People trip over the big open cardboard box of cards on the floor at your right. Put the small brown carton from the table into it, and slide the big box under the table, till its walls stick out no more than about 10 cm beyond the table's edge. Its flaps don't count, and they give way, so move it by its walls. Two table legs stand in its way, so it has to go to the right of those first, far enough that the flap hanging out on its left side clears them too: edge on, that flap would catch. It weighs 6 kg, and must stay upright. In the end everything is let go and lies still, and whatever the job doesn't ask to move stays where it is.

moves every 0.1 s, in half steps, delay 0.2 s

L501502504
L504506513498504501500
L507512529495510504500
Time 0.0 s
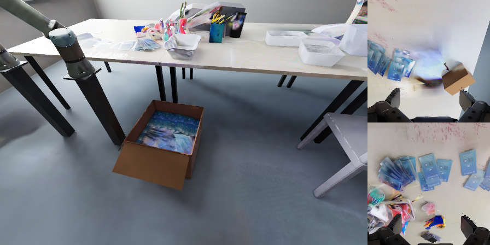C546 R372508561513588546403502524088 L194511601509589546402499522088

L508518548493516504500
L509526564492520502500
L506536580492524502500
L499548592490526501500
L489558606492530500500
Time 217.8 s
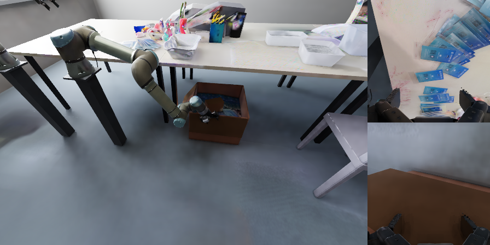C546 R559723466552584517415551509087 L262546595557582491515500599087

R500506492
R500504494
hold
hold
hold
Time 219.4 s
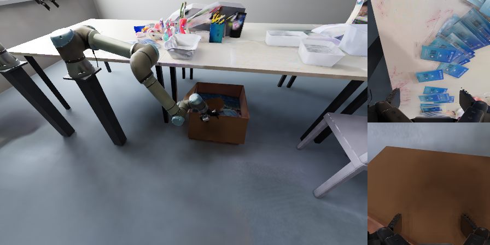C546 R558715461552584517414551509087 L262546595557582491515500599087

R502462485
R504462484
R502468487
R502470487
R502468487
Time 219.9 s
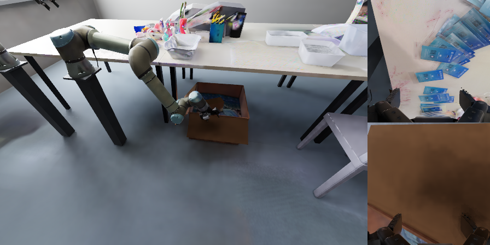C546 R558708458552584518415551508087 L262546595557582491515500599087

R504464484
R502464485
R500464485
R502462485
R502468487
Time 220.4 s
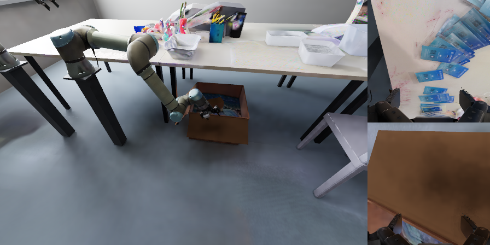C546 R557701456552584518415551508087 L262546595557582491515500599087

R503480491
R503492495
R503494497
R503494497
R501496498
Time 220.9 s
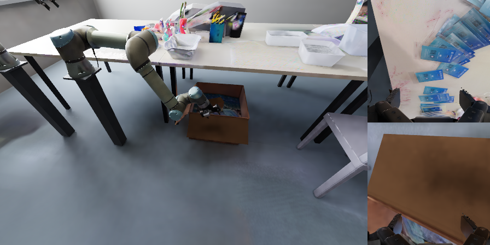C546 R557697454552583518415552508087 L262546595557582491515500599087

R503496497
R501496498
R501496498
hold
hold
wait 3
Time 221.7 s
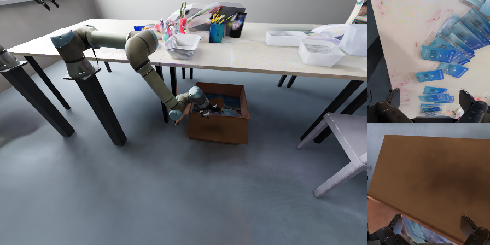C546 R557697454552583518415552508087 L262546595557582491515500599087

hold
hold
hold
hold
hold
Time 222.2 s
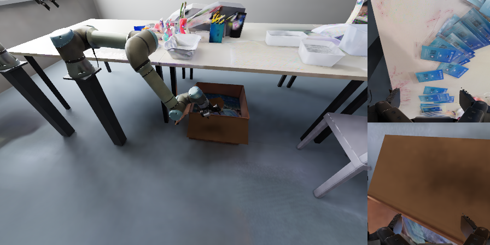C546 R557697454552583518415552508087 L262546595557582491515500599087

hold
hold
hold
hold
hold
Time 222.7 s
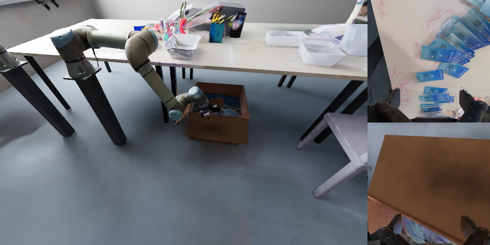C546 R557697454552583518415552508087 L262546595557582491515500599087

done
